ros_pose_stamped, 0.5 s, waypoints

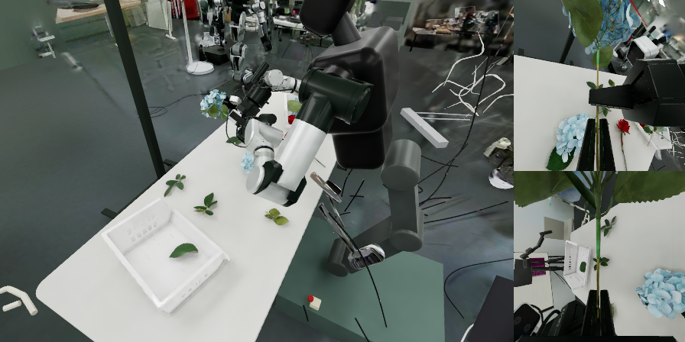R 413 18 280, 28 71 -64, 2 -67 -74, 3. L 371 28 273, 68 -58 -45, -28 -77 58, 3. Camera -157 845 880, 38 -65 -66, -87 -50 -1
right_pose: {position: {x: 0.4129, y: 0.0178, z: 0.2798}, orientation: {x: -0.905, y: 0.048, z: -0.134, w: 0.401}}
right_gripper: {position: 0.0026}
left_pose: {position: {x: 0.3712, y: 0.0278, z: 0.2726}, orientation: {x: 0.851, y: -0.002, z: 0.401, w: 0.339}}
left_gripper: {position: 0.0028}

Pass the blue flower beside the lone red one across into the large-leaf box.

right_pose: {position: {x: 0.4090, y: 0.0099, z: 0.2913}, orientation: {x: -0.904, y: 0.048, z: -0.134, w: 0.402}}
right_gripper: {position: 0.0319}
left_pose: {position: {x: 0.3704, y: 0.0263, z: 0.2731}, orientation: {x: 0.850, y: -0.004, z: 0.401, w: 0.342}}
left_gripper: {position: 0.0000}
